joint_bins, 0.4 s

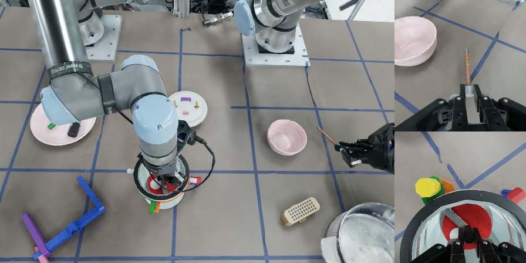R joints 108 -56 85 -119 -91 -128, 605 -36 82, -1 -1 -100, 56 83 -1, 17. L joints -60 -129 -83 -103 89 -182, 487 496 53, -59 -38 -72, -54 84 0, 16. Camera 876 14 801, -50 5 -86, 1 100 5

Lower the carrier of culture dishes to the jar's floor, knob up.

128 129 129 126 128 128 0 128 128 128 128 128 128 0
